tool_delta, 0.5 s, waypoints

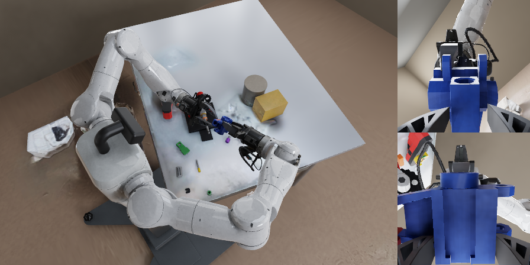R 120 868 555, -73 16 66, -57 -67 -47, 47. L 57 904 588, 73 -15 -67, -38 73 -57, 42. Camera 1199, 0 86 51, 100 0 0

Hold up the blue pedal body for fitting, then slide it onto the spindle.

R500500500500500500455 L499499520500500500501
